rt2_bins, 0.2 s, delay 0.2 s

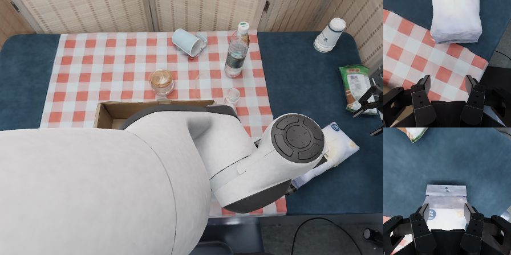R 421 -508 144, -11 19 -98, -88 -47 1, 55. L 291 -209 147, 10 -19 -98, -90 -43 -1, 54. Camera 147 -2 765, 40 -2 -92, -3 -100 1

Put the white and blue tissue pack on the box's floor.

0 128 128 128 128 128 128 90 128 121 128 127 127 129 91
